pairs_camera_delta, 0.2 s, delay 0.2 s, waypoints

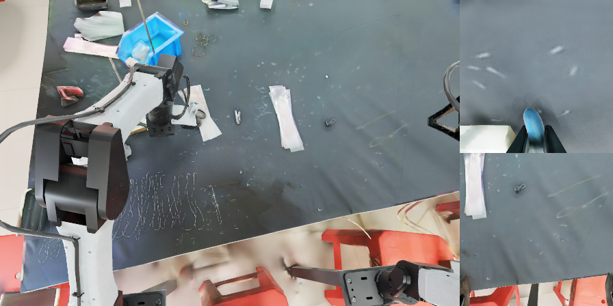R 397 -58 421, -11 -7 99, 99 -6 11, 98. L -205 -71 713, -29 28 91, 20 95 -23, 12. Camera 655, 5 -39 -92

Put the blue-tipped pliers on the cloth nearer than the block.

R: position x=+0 y=+0 z=+0 | L: position x=+26 y=+1 z=-47 rotation rx=-0.8 ry=+9.4 rz=-5.0 grip=-12
